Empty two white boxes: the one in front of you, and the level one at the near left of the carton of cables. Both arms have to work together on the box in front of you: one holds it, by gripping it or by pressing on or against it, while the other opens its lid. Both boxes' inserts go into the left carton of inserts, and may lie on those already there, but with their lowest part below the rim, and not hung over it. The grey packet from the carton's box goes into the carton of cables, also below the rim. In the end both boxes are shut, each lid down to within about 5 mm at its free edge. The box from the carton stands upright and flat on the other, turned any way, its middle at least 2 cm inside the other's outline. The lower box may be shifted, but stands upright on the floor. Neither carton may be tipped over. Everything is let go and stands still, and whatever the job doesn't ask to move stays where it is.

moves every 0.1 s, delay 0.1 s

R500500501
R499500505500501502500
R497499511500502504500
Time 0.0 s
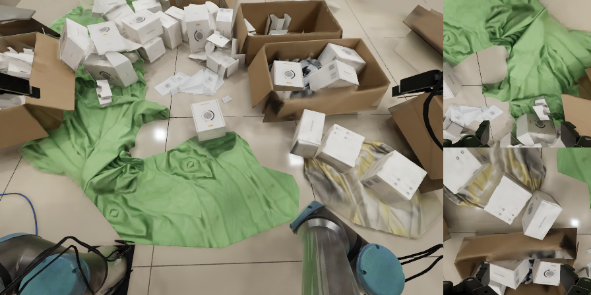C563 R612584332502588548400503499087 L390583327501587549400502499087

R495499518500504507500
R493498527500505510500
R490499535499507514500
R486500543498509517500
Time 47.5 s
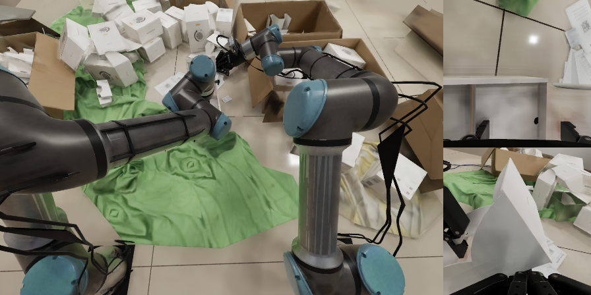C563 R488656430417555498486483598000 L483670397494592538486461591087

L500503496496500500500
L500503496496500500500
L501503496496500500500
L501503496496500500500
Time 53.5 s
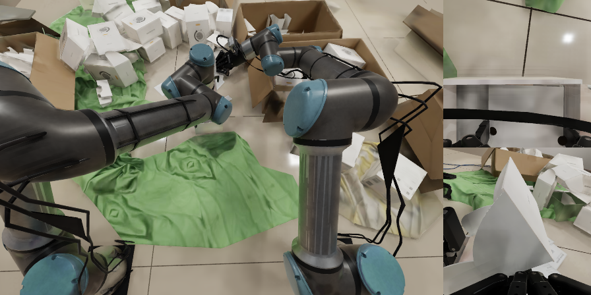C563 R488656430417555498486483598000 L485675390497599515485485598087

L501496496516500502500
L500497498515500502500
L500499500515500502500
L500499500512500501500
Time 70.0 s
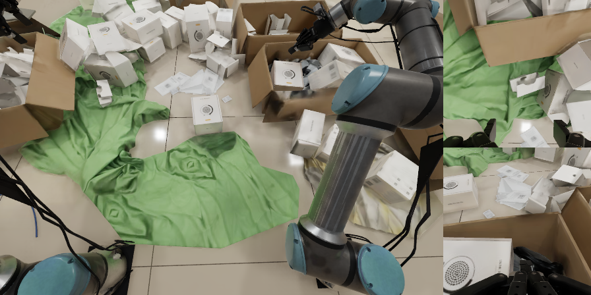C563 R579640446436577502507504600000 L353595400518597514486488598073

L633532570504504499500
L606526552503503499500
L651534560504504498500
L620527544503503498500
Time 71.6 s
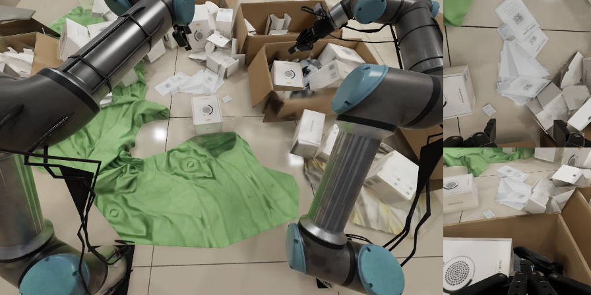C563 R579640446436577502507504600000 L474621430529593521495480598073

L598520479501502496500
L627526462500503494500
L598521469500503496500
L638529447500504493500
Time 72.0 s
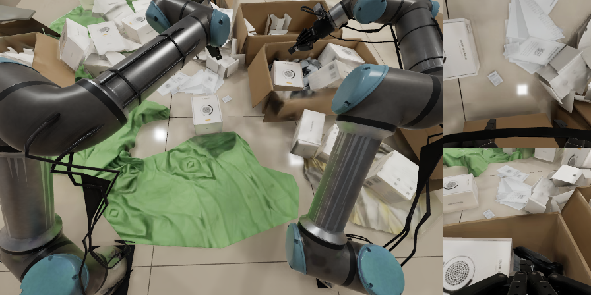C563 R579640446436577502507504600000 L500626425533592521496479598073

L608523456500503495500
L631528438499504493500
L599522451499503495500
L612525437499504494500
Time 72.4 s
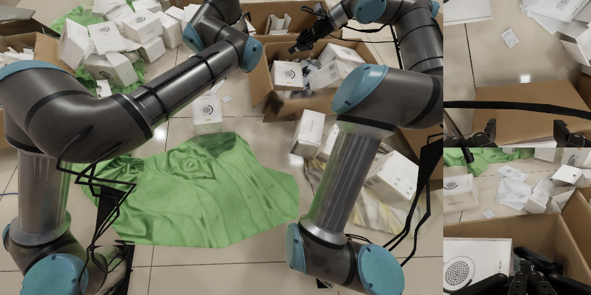C563 R579640446436577502507504600000 L530632414538590520498479598073

L613526431498504494500
L589521443499503495500
L581519444498503496500
L560515456499502497500
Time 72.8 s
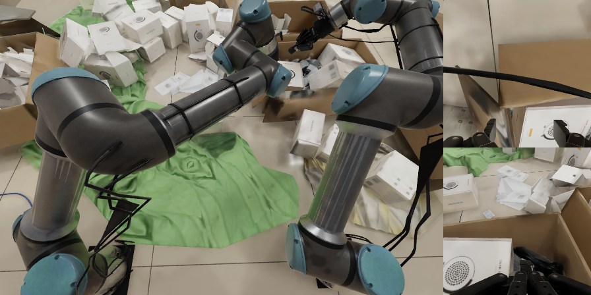C563 R579640446436577502507504600000 L559638398544588517500481598073

L541511469
L525507481
L513505490
L506503495
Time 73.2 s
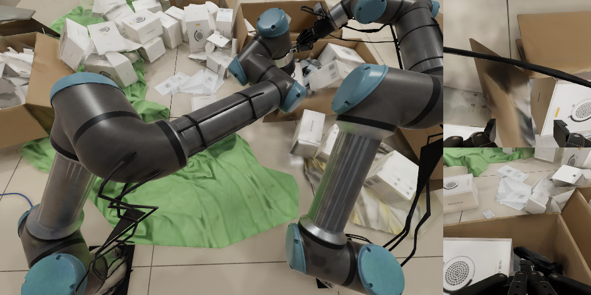C563 R579640446436577502507504600000 L570640390546587516501481598073

L503502498
L501502499
hold
hold
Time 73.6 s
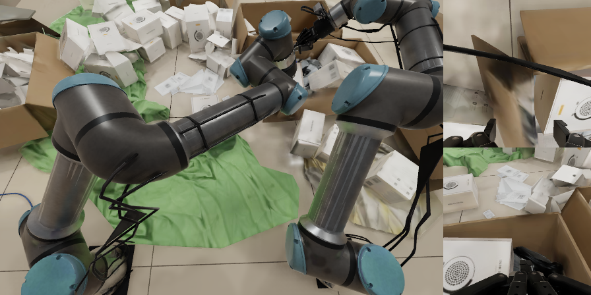C563 R579640446436577502507504600000 L571641389546587516501481598073

hold
R500503500 L500505501
R500506499 L500508501
R500507499 L500510501
R499510498 L500512501
R499511498 L500513501
R499510498 L500513501
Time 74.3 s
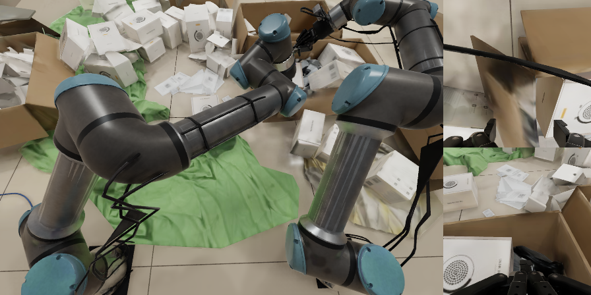C563 R579641446436577502507504600000 L572643389546587516501481598073

R499511498 L500514502
R499512498 L500514502
R499511498 L500513502
R499512499 L500513502
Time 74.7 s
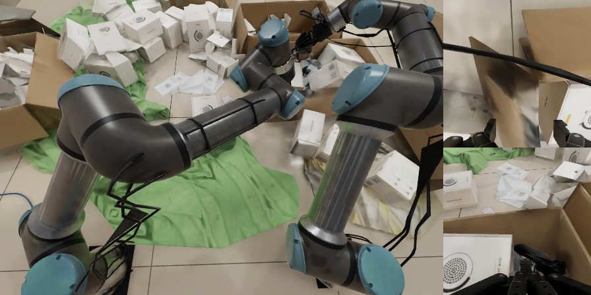C563 R579644445436577502507504600000 L572646389546587516501481598073

R500512499 L500513502
R500512499 L499512501
R500512499 L499511501
R500512499 L499511501
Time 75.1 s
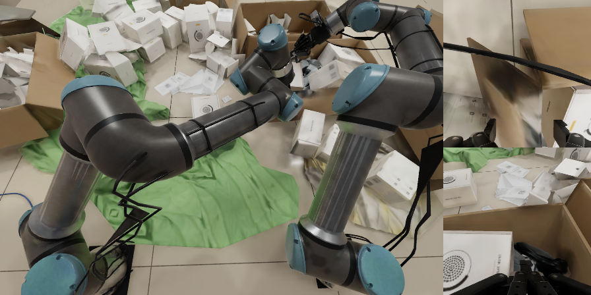C563 R579646445436577502507504600000 L572649389546587516501481598073

R500511499 L499510501
R500511499 L499509501
R500511499 L499508501
R500510499 L499508501
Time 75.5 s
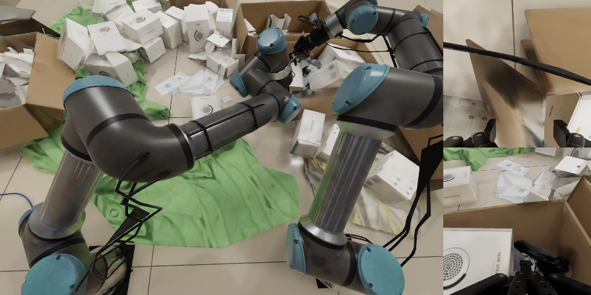C563 R579648445436577502507504600000 L572652389546587516501481598073

R500510499 L499507502
R500510499 L499507502
R500509499 L499506502
R500509499 L499505501
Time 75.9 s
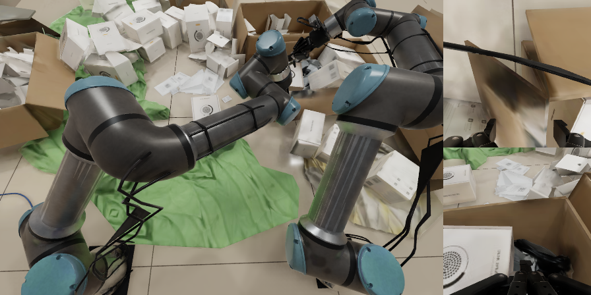C563 R579650445436577502507504600000 L572654389546587516501481598073

R500508500 L499504501
R500507499 L499503501
R500506498 L499502502
R499505496 L500501502
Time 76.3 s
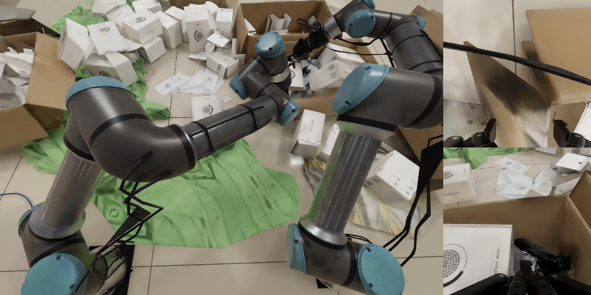C563 R579651445436577502507504600000 L572655389546587516501481598073

R499504496 L500501503
R499502495 L500500503
R500500495 L500499503
R500501495 L500499503
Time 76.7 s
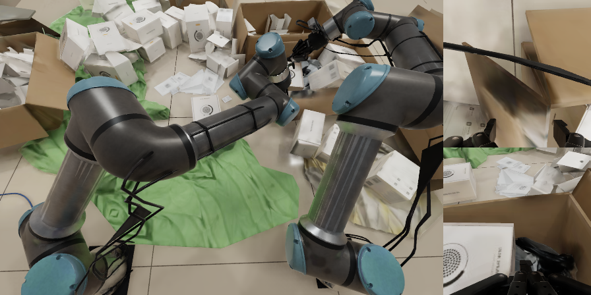C563 R579652444436577502507504600000 L572655390546587516501481598073

R500501495 L500498503
R500501496 L500498502
R500501497 L500498502
R500501498 L500499501
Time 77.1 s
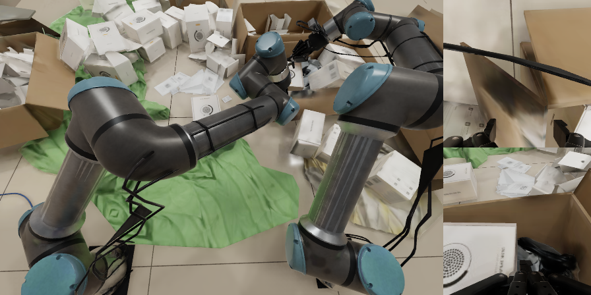C563 R579652443436577502508504600000 L572655390546587516501481598073

R500501498 L500499501
hold
L500499501
L500498501
L500498501
R499501499 L500498501
R499501498 L500498502
R499501498 L500499502
R499499498 L500497502
R499497498 L500495502
R499478498 L499474502
R499458498 L499455502
R499440498 L499436502
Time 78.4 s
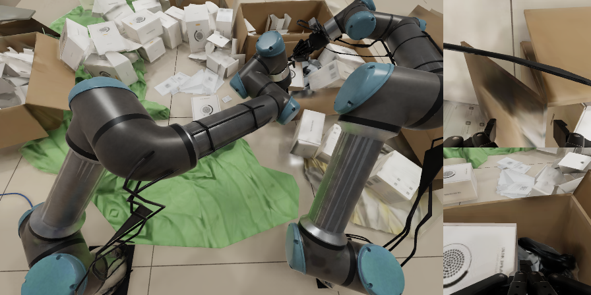C563 R579650443436577502508504600000 L572654390546588515502482598073

R499428498 L499421503
R489426494 L489419499
R479428490 L479421495
R464434484 L464428489
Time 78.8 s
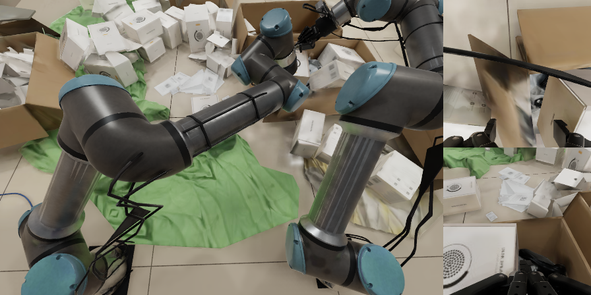C563 R579637443436577502508503600000 L572641390546588515502482598073

R452440480 L453434484
R444444476 L445440481
R439447475 L440443480
R437450473 L437445478
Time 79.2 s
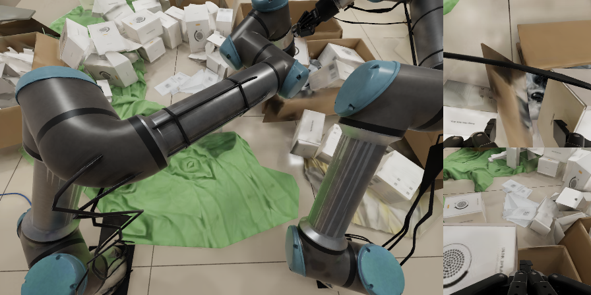C563 R569619439436577502508503600000 L562623387546588515502482598073

R435451473 L436446478
R435451473 L435446478
R435451473 L435447478
R450463479 L450459484
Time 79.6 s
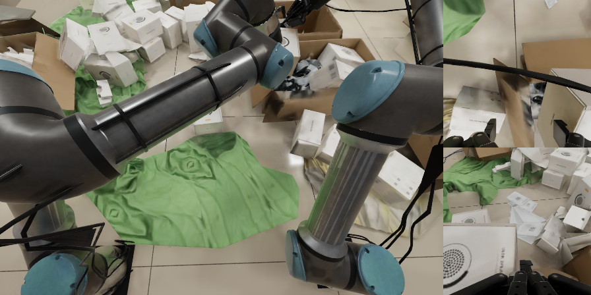C563 R555607433436577502508503600000 L547611381546588515502482598073

R465475484 L465471489
R479485490 L479482495
R488492493 L488490498
R492496495 L493493500
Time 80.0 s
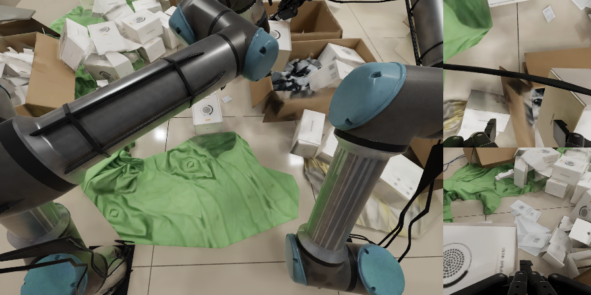C563 R545600430436577502508503600000 L538603377546588515502482598073

R495498496 L496495501
R496499497 L497496502
R497499497 L498497502
R497500497 L498497502
R497500497 L498497502
R492503496 L494500500500498500500
R487507494499498501500 L490504498
R483510493 L487507497500497500500
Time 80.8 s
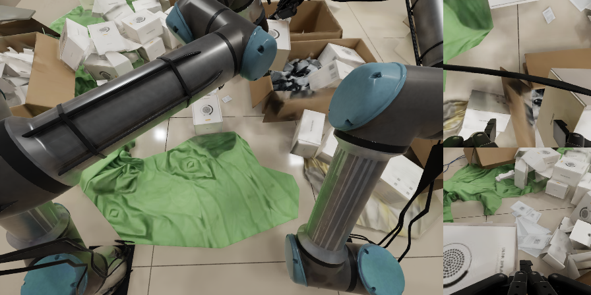C563 R544599429436577502508503600000 L537603377546588515502482598073

R480512492499497501500 L485509496501497499500
R479513492500497500500 L484510495501497499500
R478514492500497500500 L483511495501497499500
R479514492 L483510495501497500500
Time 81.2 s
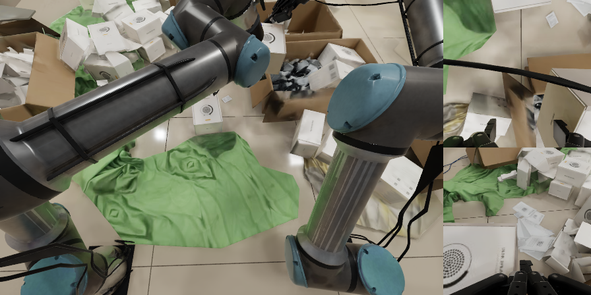C563 R541601428436577501506504600000 L535605375546588515500483598073

R479514492499497500500 L483510495501497500500
R479515492 L484510495501497500500
R479515492499497500500 L484510494501497500500
R479515491 L484511494501497500500
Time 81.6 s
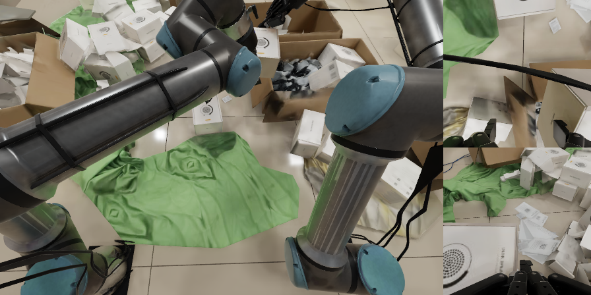C563 R536605427436577500504503600000 L531609374545588517498482598073

R479515491499497500500 L483511494501497500500
R479515491 L483511494501497500500
R479515492500497500500 L484511494501497500500
R479515492 L484511495501497499500
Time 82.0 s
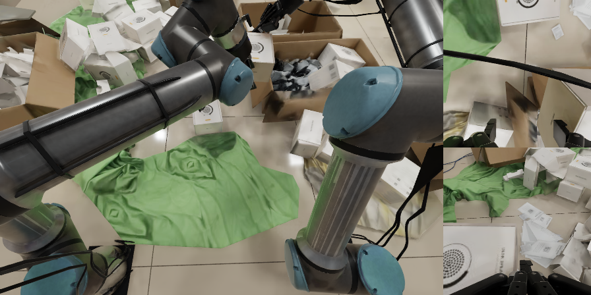C563 R531608425436577498502504600000 L527612372545588518496482598073

R479515492500497500500 L484511495501497499500
R479515491 L484511494500497499500
R479515491499497500500 L484511494500497500500
R479515491 L483511494500497500500
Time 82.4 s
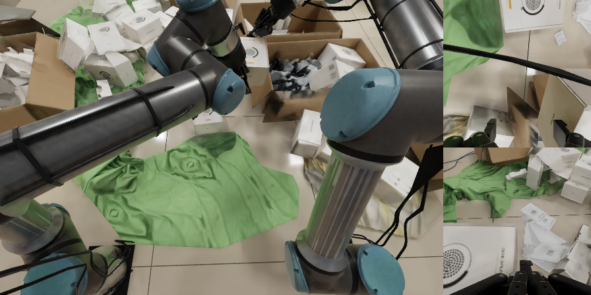C563 R527611424436577497500503600000 L524615371545587519494482598073

R479515491499497500500 L483511494501497500500
R480515491 L484510495501497500500
R480515492499497500500 L484510495501497500500
R480515492 L484510495501497500500
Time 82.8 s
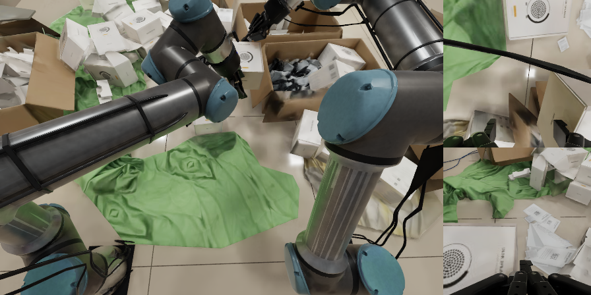C563 R522615422436577496498503600000 L520619369544588520492482598073

R479515491499497500500 L484511495501497500500
R479516491 L483511494501497500500
R479517491499497500500 L483511494501497500500
R479518491 L483511494501497499500
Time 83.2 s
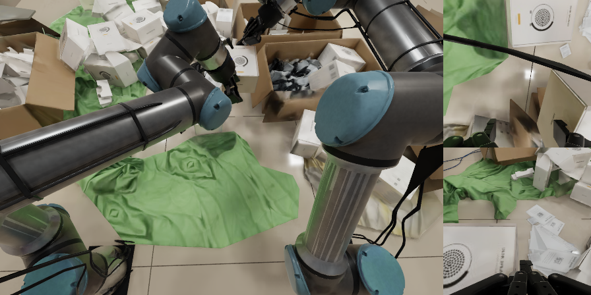C563 R517618420436577495496503600000 L517622367543588521490482598073

R479517492499497500500 L484511495500497499500
R479518492 L484511495500497499500
R479517492499497500500 L484511495
R479518491 L484511494501497500500
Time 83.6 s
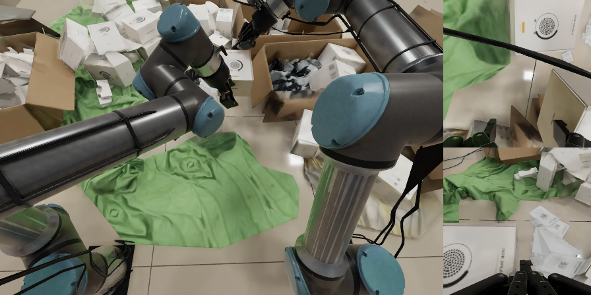C563 R513621419436577493494503600000 L513625366543588522488482598073

R479518491499497500500 L484511494
R479518491 L484511494501497500500
R479518491499497500500 L484511494501497500500
R479517491 L484511495501497500500
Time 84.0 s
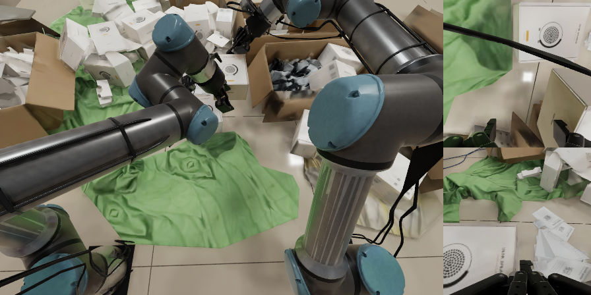C563 R508624417436577492491503600000 L509629364543588523486482597073

R479517491499497500500 L484511495500497500500
R479517491 L484511495500497500500
R479517491499497500500 L484511495500497500500
R479517491 L484511494501497499500
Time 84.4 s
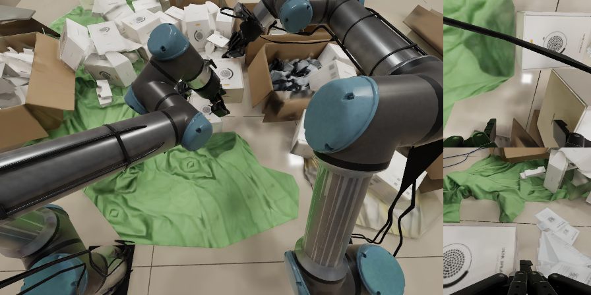C563 R504628415437577491489503599000 L506632362542588523484482597073

R479518491499497500500 L484511494501497499500
R479518491 L484511494501497499500
R479518491499497500500 L484511495501497500500
R480517491 L484511495
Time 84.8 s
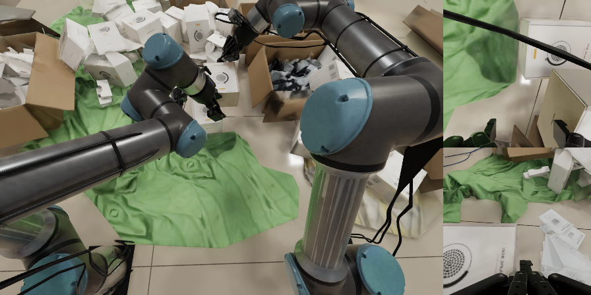C563 R499631413437577489487503599000 L502635360542587524481482597073

R480517491499497500500 L484511495501497500500
R480517491 L484511495501497500500
R479518491499497500500 L484511495501497500500
R479518491 L484511495501497500500
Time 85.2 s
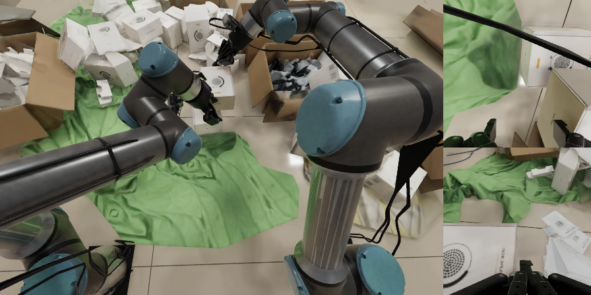C563 R494634412437577488485503599000 L499639359541588525480482596073

R479518491499497500500 L484511495500497500500
R479517491 L484511495500497500500
R481519491 L485513495
R482520492499498500500 L486514495501497499500
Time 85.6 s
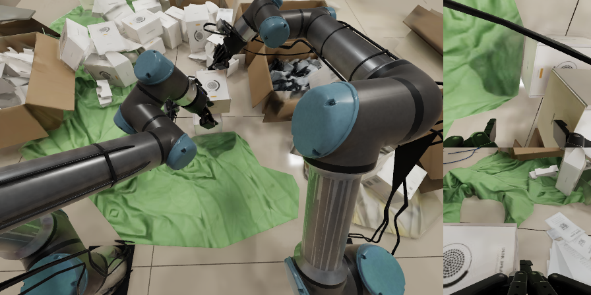C563 R490638410437577487483503599000 L495642357540588526478482596073

R483522492 L487516496
R484523492499498500500 L488517496
R485524493 L488517497
R485524493499498500500 L488518497500498500500
